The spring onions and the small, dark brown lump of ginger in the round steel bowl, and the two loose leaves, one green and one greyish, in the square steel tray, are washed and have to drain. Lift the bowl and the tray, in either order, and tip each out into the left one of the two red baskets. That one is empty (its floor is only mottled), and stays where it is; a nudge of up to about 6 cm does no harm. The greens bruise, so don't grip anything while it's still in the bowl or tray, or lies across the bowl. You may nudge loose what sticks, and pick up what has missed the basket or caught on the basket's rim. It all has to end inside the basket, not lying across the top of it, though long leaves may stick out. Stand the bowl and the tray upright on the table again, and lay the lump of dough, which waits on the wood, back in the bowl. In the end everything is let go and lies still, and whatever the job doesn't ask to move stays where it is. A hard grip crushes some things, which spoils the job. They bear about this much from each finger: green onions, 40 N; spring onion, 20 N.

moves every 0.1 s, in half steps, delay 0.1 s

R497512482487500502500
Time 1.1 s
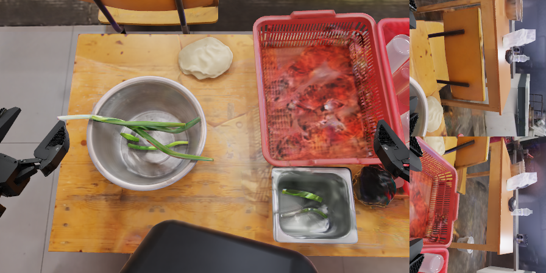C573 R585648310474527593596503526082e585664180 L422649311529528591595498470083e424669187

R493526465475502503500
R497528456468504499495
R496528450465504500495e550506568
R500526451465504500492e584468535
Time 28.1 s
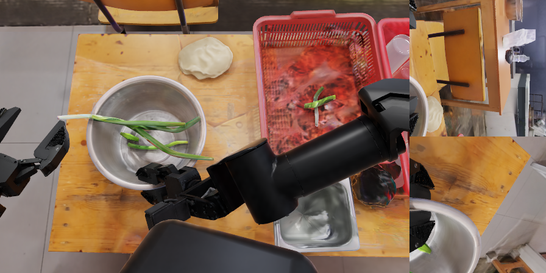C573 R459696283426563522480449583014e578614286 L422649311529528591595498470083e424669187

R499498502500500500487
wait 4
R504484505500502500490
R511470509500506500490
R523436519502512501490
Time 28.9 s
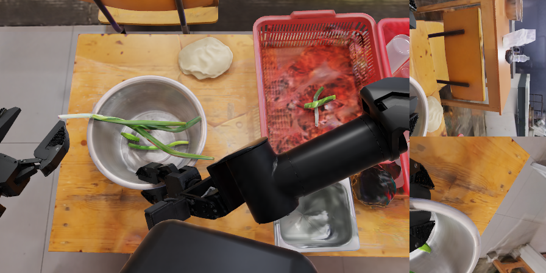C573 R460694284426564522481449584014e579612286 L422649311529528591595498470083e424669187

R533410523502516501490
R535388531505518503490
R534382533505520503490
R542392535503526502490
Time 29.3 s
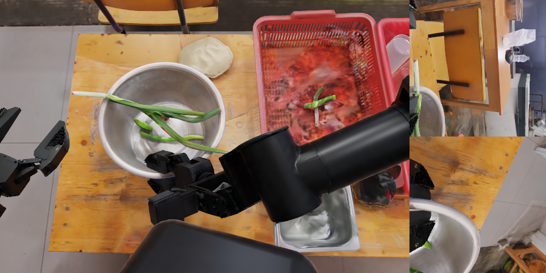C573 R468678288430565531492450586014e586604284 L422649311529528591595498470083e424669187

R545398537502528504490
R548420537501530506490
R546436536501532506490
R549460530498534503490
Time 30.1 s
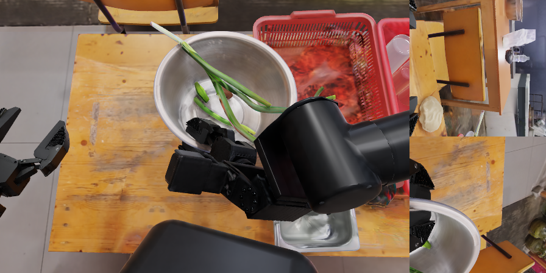C573 R489656300450566556536457583014e598592278 L422649311529528591595498470083e424669187

R557484530495538504490
R552482530494538506490
R550478529493536507490
R541468532490534513490
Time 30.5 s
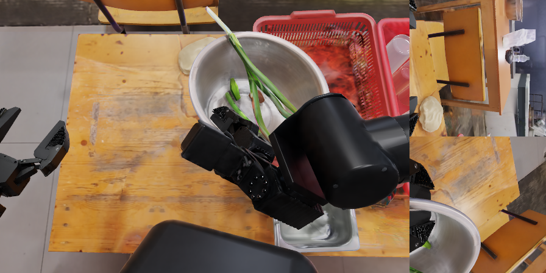C573 R500653305464568564559463572014e602592274 L422649311529528591595498470083e424669187

R533460534488534516490
R521452534488530519490
R512448531486526522490
R505454526490520520490e514476481
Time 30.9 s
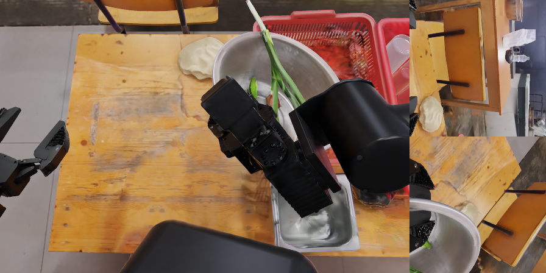C573 R506646310471572563577479560014e606590271 L422649311529528591595498470083e424669187

R502464523494516513490e508478486
R504482512497508505490
R503494507
R502496504
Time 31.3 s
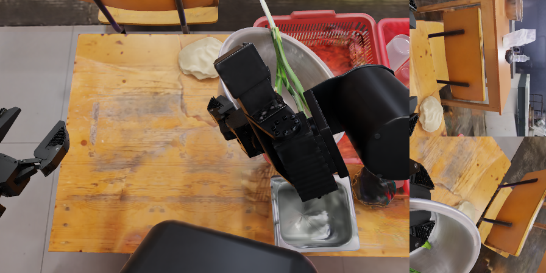C573 R506640313470572563584488554014e608587269 L422649311529528591595498470083e424669187

R501496503
R501496503
hold
hold
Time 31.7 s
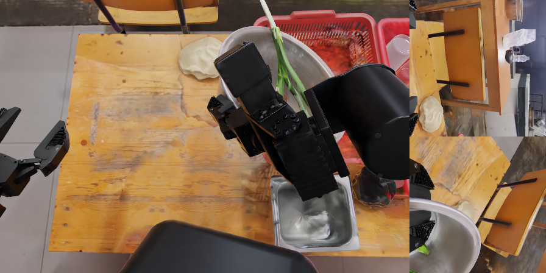C573 R506640313470572563584488553014e608587268 L422649311529528591595498470083e424669187

hold
hold
hold
R506492499499500506490
R510486499495500511490
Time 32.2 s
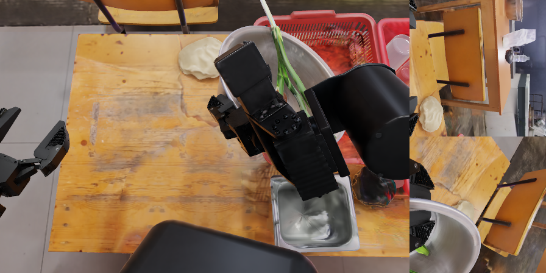C573 R506639313470572563584489553014e609587267 L422649311529528591595498470083e424669187

R518472494489500521490
R522460490483500527490
R528450496483502532490
R527444498483502534490
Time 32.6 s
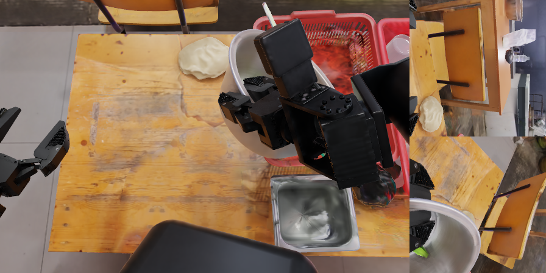C573 R510633311458572555584508554014e618588258 L422649311529528591595498470083e424669187

R534448502483502534490
R535452505483500534490
R541462514481502535490
R545470523479502534490
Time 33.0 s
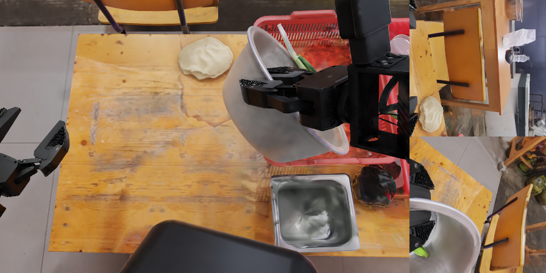C573 R517623311440565546578535552014e626591245 L422649311529528591595498470083e424669187

R552480534479502534490
R554484538480502537490
R558490543479504534490
R558494543479502534490
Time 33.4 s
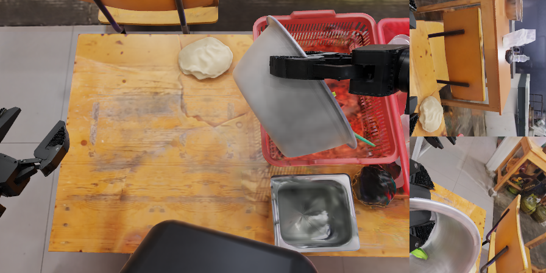C573 R527618317425554538566560545014e629595238 L422649311529528591595498470083e424669187

R557496545480502537490
R560498547478504536490
R560500547479504534490
R557498545481504535490
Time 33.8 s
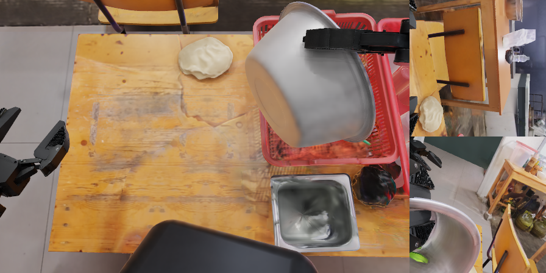C573 R539616326413538532548580535014e629597238 L422649311529528591595498470083e424669187

R558498543481506535490
R558496543482508533490
R560500540482512533490
R561500535482512536490
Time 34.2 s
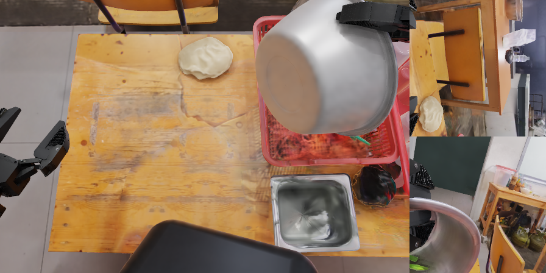C573 R551615334408521532528593522014e628599242 L422649311529528591595498470083e424669187

R561510526483514534490
R556512520486516531490
R538510511492510521490
R531508510494510517490
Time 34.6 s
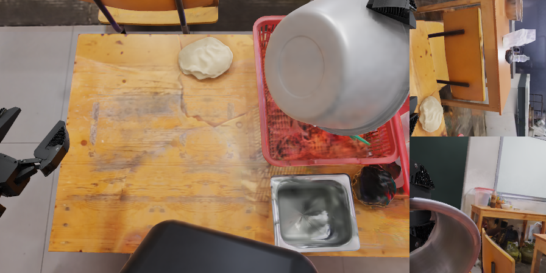C573 R563616339408504540509599511014e628602241 L422649311529528591595498470083e424669187

R526506507493508519490
R526510504494508517490
R521506504496508514490
R517502503495506511490
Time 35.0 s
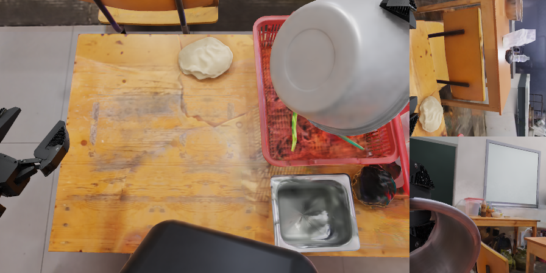C573 R568618340411496545500600507014e629604240 L422649311529528591595498470083e424669187

R506500501497502508490
R506500501497502508490
R508500503497502508490
R511500502498504511490
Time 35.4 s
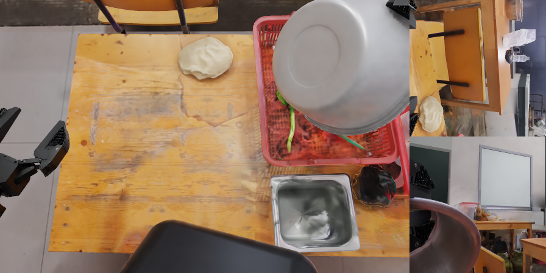C573 R571619341412494548496600505014e629605239 L422649311529528591595498470083e424669187

R511500502498504511490
R509502501497502508490
R504498500499502506490
R500496500
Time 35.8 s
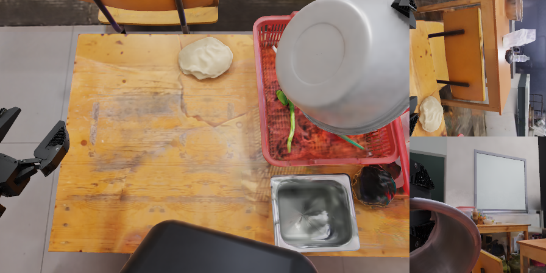C573 R573620341414491550492600504014e629605239 L422649311529528591595498470083e424669187

R496496500
R497496501
R498496499
hold
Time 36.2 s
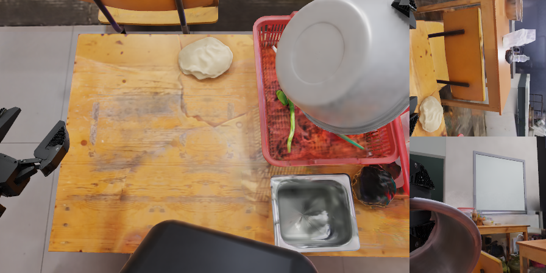C573 R573620342414490550491600504014e629605238 L422649311529528591595498470083e424669187

hold
hold
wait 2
R489498495503498495490
R479498492504496490490
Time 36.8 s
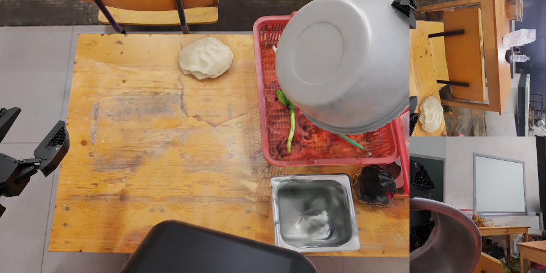C573 R573619341414490550490599504014e629605238 L422649311529528591595498470083e424669187

R459492482509492482490
R446488476513490475490
R436484470515488472490
R432482470516488470490
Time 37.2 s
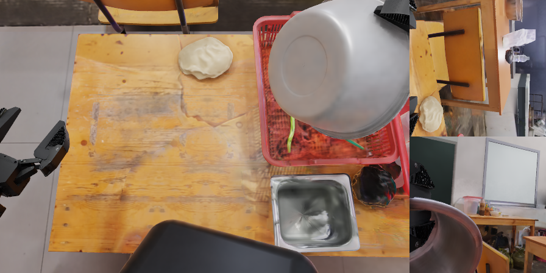C573 R564619337411500545504599510014e630603236 L422649311529528591595498470083e424669187

R432482470516488470490
R432482470515486472490
R433484471515488472490
R435486472516488470490
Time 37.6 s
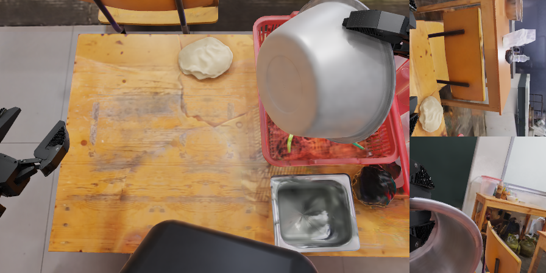C573 R551617331409515538524595520014e631601234 L422649311529528591595498470083e424669187

R435486469516486470490
R432486472516488470490
R431488471518488471490
R432490470518486471490
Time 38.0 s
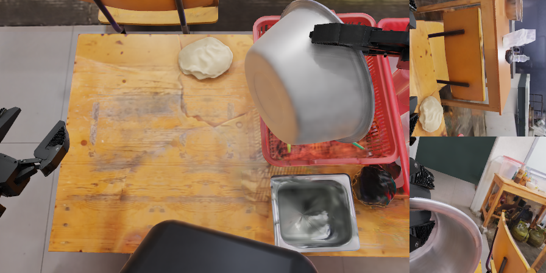C573 R537616325411531532542585532014e630599236 L422649311529528591595498470083e424669187

R433498471520486472490
R435502472521486473490
R436510470523484474490
R436512470525484475490
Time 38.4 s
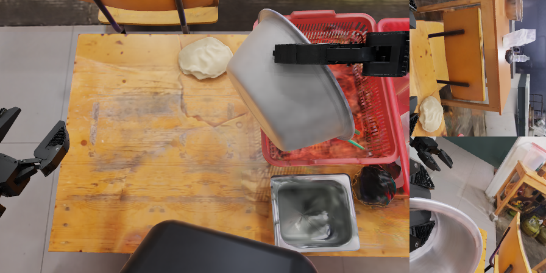C573 R524617318415545528553570547014e628596241 L422649311529528591595498470083e424669187

R441518470524486477490
R441522470525484478490
R444530473524484480490
R445532471525482482490
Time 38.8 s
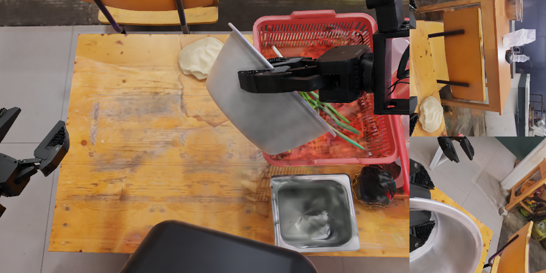C573 R512622312420554527556552564014e626594247 L422649311529528591595498470083e424669187

R449536473527482484490e484486526
R449538473526484485490e483488527
R450540471524482484490
R450542471524482484490
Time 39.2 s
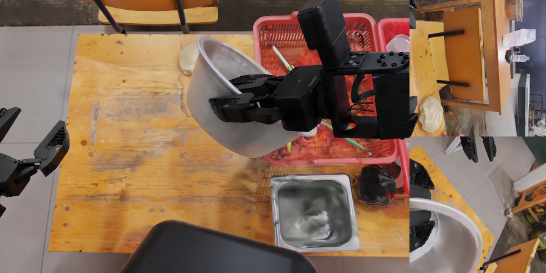C573 R501629305423558526552533579014e622593252 L422649311529528591595498470083e424669187

R450542474526484485490
R451542472526482485490
R450542471526482485490
R450542474526484485490
